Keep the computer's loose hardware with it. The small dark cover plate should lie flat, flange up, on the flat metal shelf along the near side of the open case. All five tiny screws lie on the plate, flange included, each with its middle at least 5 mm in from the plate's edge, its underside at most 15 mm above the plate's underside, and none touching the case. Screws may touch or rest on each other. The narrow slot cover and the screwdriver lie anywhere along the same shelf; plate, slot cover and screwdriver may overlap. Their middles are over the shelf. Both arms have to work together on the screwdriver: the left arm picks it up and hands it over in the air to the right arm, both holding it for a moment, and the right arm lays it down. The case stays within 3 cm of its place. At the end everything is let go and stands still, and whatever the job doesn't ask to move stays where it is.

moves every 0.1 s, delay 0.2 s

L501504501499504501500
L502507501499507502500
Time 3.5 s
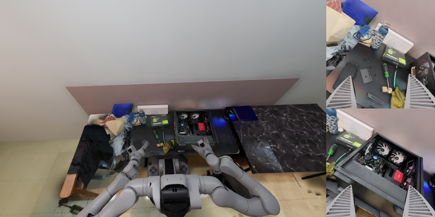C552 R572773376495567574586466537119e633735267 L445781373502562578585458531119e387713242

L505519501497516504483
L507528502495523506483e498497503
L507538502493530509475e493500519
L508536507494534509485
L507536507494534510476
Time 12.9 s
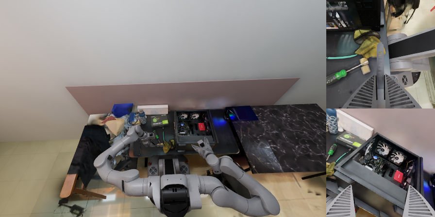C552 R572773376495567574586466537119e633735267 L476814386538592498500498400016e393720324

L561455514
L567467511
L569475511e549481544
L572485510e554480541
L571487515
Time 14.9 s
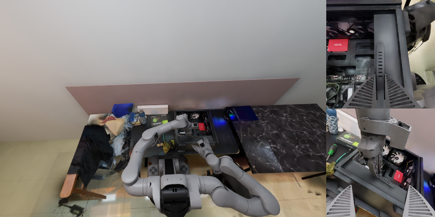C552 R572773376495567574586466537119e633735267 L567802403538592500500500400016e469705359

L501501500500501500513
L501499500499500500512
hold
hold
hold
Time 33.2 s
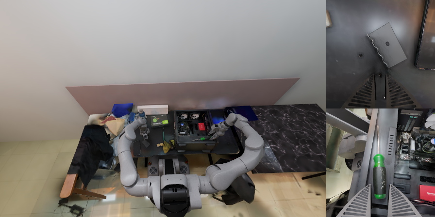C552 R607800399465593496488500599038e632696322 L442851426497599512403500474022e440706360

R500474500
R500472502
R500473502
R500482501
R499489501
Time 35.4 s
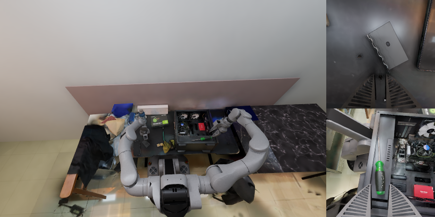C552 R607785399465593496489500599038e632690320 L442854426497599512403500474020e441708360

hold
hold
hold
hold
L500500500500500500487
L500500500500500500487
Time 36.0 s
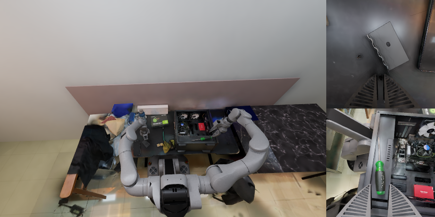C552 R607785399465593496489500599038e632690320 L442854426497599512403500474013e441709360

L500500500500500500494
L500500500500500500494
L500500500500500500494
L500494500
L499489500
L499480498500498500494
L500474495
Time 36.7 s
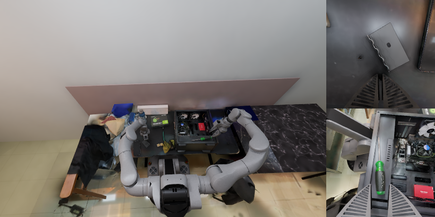C552 R607785399465593496489500599038e632690320 L443853425497599511403500474007e440707359

L501481488500495500494
L502490481501492500494
L503496474501491500494
L505497472500490500494
L505497469500489500494
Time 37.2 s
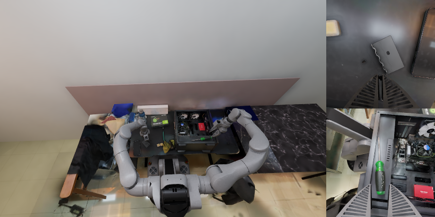C552 R607785399465593496489500599038e632690320 L445847417496599511406500465007e431697357

L505498467500489500494e474491490
L504503474500491500494e480499493
L502510482500494500494
L500514489500497500494
L501515495
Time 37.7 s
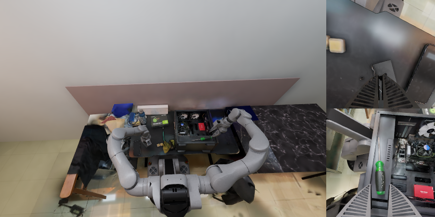C552 R607785399465593496489500599038e632690320 L447847405494599510413500451007e423693354

L500512498
L500508500
L501504501
L501502502
L501501502
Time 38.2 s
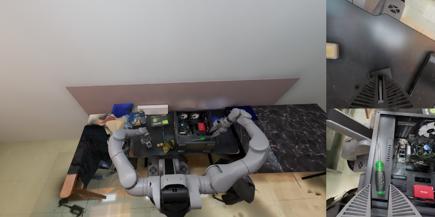C552 R607785399465593496489500599038e632690320 L447853403494599510414500450007e423697355

L501500502
L501499502
L501499502
hold
hold
hold
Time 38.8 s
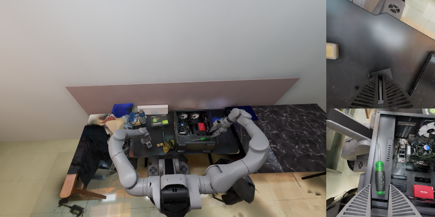C552 R607785399465593496489500599038e632690320 L447853403494599510414500450007e424697355

hold
L500500500500500500514
L500500501500500500506
hold
hold
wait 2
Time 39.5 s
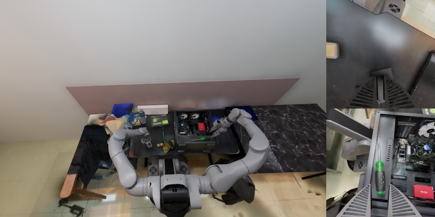C552 R607785399465593496489500599038e632690320 L447853403494599510414500450013e424697355

hold
L500494499
L500489499
L501483501500506500500
L502481503499512501500
L505487507499520501500
L507495511500526500500
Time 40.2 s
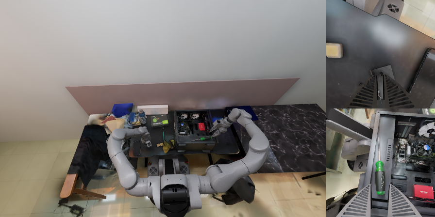C552 R607785399465593496489500599038e632690320 L448848404495599510410500457013e424694355

L507499510499529500500
L507499510498530501500
L507499510499530501505
L506501508499528501505e515505505
L506501506498526501505e514506504
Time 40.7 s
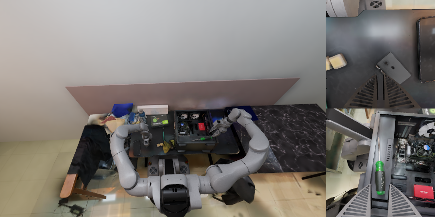C552 R607785399465593496489500599038e632690320 L452846410501599511400500507014e431692357

L506502505498524500500
L506501506498523500500
L506501507499523501500
L505504506499522501500
L506506505499520501500
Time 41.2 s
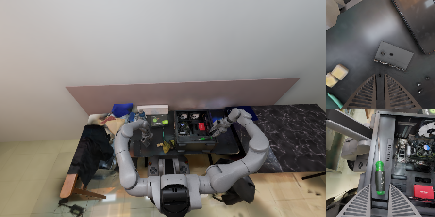C552 R607785399465593496489500599038e632690320 L455846415504600508413500549017e439695359

L504510504500512500500
L503514503500504500500
L499512500
L499508500
L499504500
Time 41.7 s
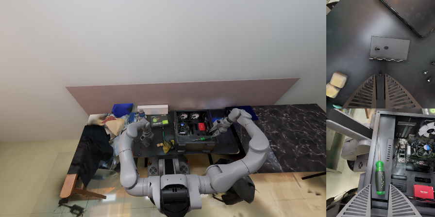C552 R607785399465593496489500599038e632690320 L457850416505600506423500564017e444698360

L499502500
hold
hold
L498504501501500500505
L498507501501500500505
L498508499
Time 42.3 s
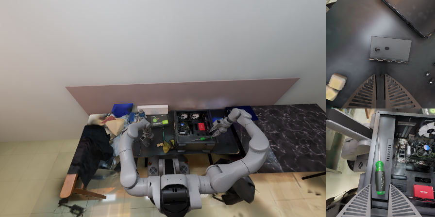C552 R607785399465593496489500599038e632690320 L457852416505600507423500564019e445700361

L498506500
L498504501500500500492
L498503502500500500492
L499502501500500500494
hold
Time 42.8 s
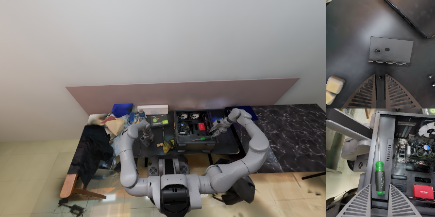C552 R607785399465593496489500599038e632690320 L457854416505600506423500564016e445701361

hold
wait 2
L499500501500500500487
L499500501500500500487
L500500500500500500495
L500500500500500500495
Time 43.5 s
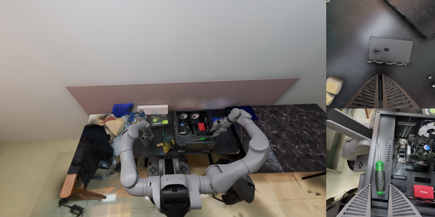C552 R607785399465593496489500599038e632690320 L456854416505600506423500564005e445702361

L500500500500500500495
L500495500
L500490500
L496480497
L492474493
L479481482
L468491472
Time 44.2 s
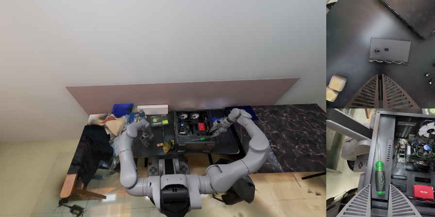C552 R607785399465593496489500599038e632690320 L456849414505600506424500564005e441697360

L471499474
L479502482
L489507492
L496510497
L499509500
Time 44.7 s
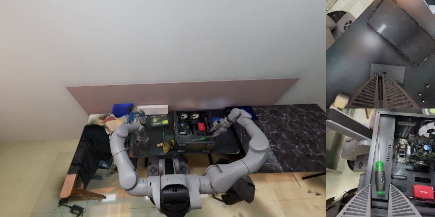C552 R607785399465593496489500599038e632690320 L444849403505600506423500564005e430690357

L499507501
L500504501
L500503501
hold
hold
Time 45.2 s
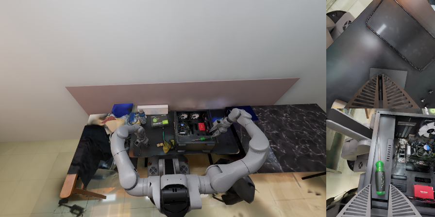C552 R607785399465593496489500599038e632690320 L444852403505600506423500564005e430693357

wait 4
L501499500500501500514
L501499500500500500507
L501499500500500500506
hold
hold
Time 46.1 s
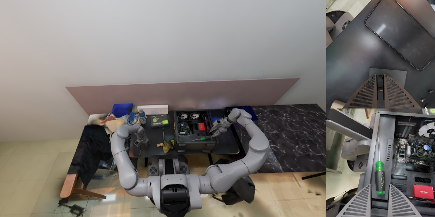C552 R607785399465593496489500599038e632690320 L444852403505600506423500564013e430692357

hold
L500493500
L500487500
L495484505501491500500
L492484510501483500500
L489490515502477500500
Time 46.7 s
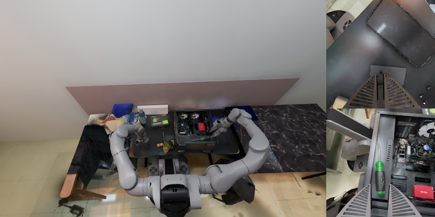C552 R607785399465593496489500599038e632690320 L444848404505600507420500561013e429691356

L486496519503472500500
L484501518502470500504
L485502518502471499500
L486502519502471499506
L485502519502470500500
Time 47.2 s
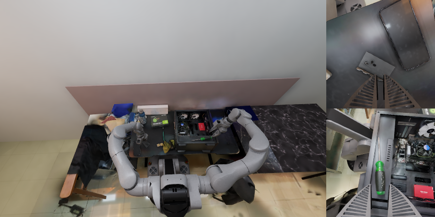C552 R607785399465593496489500599038e632690320 L439845413502599513402499517015e425692355

L485502520503469501500e492515498
L485502521503468501500e493516498
L482505518502467501500
L482504519502467502500
L484503520503467502500
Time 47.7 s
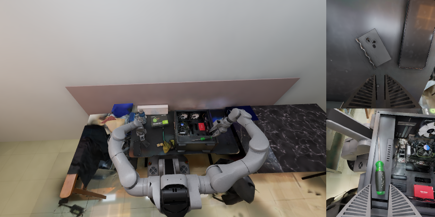C552 R607785399465593496489500599038e632690320 L433844423493599516407500462018e424698355

L485503521503467502500
L486507517502471502500
L489510515501475502500
L493516507501486501500
L497520501500496501500e510521500
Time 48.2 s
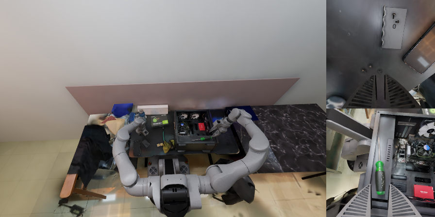C552 R607785399465593496489500599038e632690320 L427845432484598514436500423018e429705357

L499516498
L498512496
L498506498
L499503499
hold
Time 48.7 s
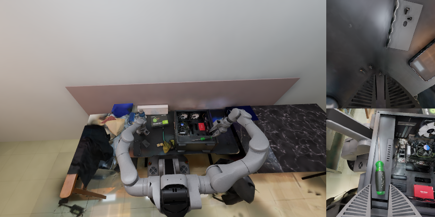C552 R607785399465593496489500599038e632690320 L426851433482598512443500418018e434712358

hold
hold
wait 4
L499503500
L499506500
L500507500
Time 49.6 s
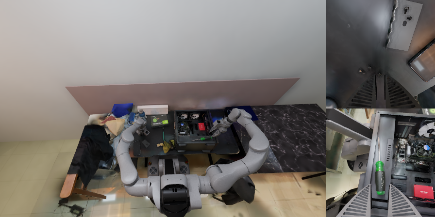C552 R607785399465593496489500599038e632690320 L426852433482598512443500418018e434713358

L501506500
L501504500500500500495
L501502500500500500495
hold
hold
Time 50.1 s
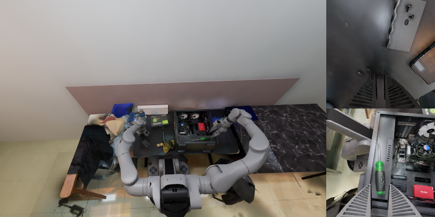C552 R607785399465593496489500599038e632690320 L426854433482597513443500418014e436715358

hold
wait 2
L500501499500500500486
L500501499500500500486
L499501500500500500494
L499501500500500500494
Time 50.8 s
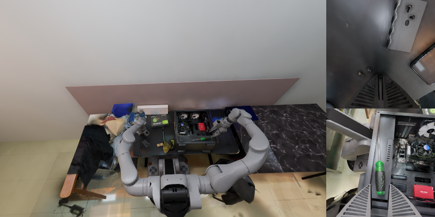C552 R607785399465593496489500599038e632690320 L426854433482597513443500418006e436715358

L499501500500500500494
L499494500
L499488500
L500479497
L501473494
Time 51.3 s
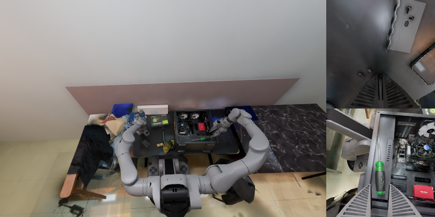C552 R607785399465593496489500599038e632690320 L427853433482598513442500418006e434714357

L505479486
L509489479
L512496471
L514497469
L516497465
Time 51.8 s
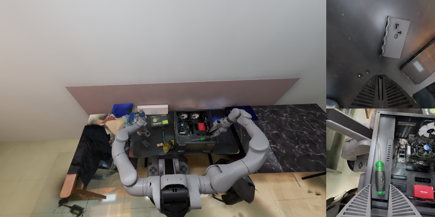C552 R607785399465593496489500599038e632690320 L431846425482598512442500418006e425704355

L518497462e480495491
L514502470e486502493
L509510476
L503515487
L501517495
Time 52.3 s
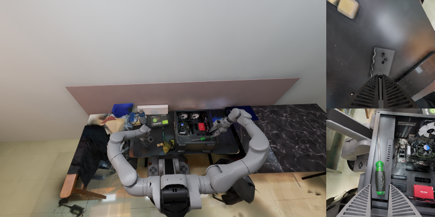C552 R607785399465593496489500599038e632690320 L440847409482598513443500418006e418702352

L499513499
L499509499
L499505500
L499503501
hold
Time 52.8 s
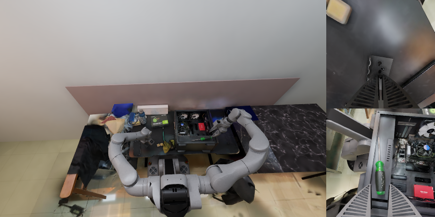C552 R607785399465593496489500599038e632690320 L440852407482598512443500418006e419705353

hold
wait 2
L500500500500500500514
L500500500500500500506
hold
hold
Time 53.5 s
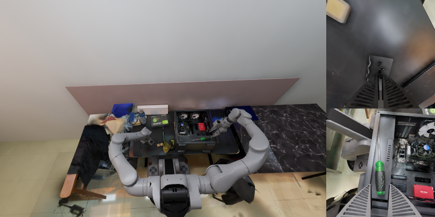C552 R607785399465593496489500599038e632690320 L440853408482598513443500418014e419706353

hold
hold
L500495500
L500489500
L498481507
L495477514500498501500
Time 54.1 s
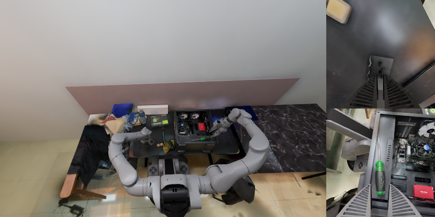C552 R607785399465593496489500599038e632690320 L441851408482598513442500418012e419705353

L493484527501497501500
L492493536501496501500
L492499535500496501506
L493502531500496501506
L495502528500497501506
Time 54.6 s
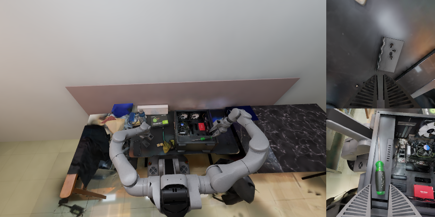C552 R607785399465593496489500599038e632690320 L436845422480597514446501416014e424704355

L495502526499497501500
L497506520
L499511515499498500500
L501515505
L502517499
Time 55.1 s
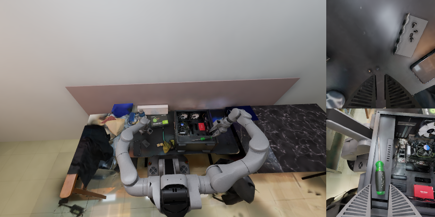C552 R607785399465593496489500599038e632690320 L432846434477597513450500414019e434709358

L503513497
L503508498
L503504499
L502502499
L502501499e496500499
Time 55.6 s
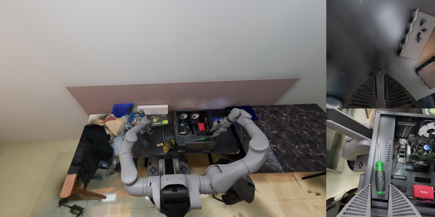C552 R607785399465593496489500599038e632690320 L432851435477597512450499413019e439715359

L502500499
L498502496
L499501497
hold
hold
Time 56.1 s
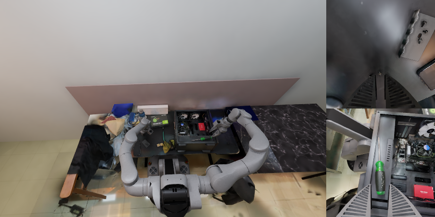C552 R607785399465593496489500599038e632690320 L433851435478597512450500413019e439715358

hold
hold
hold
hold
L501503500
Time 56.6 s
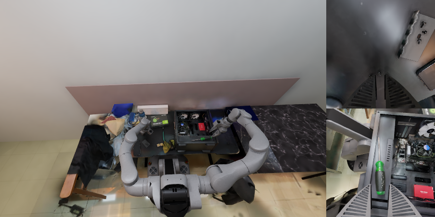C552 R607785399465593496489500599038e632690320 L433851435478597512450500413019e439716358

L502506500
L502507501
L503506501
L502504501501501500495
L502503501501501500495
L499501501500500500495
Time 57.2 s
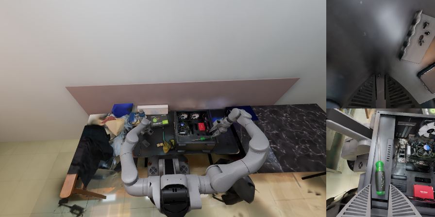C552 R607785399465593496489500599038e632690320 L434854435478597512451500413018e441717358

hold
hold
L502501499
L502501499
L502501499500501500487
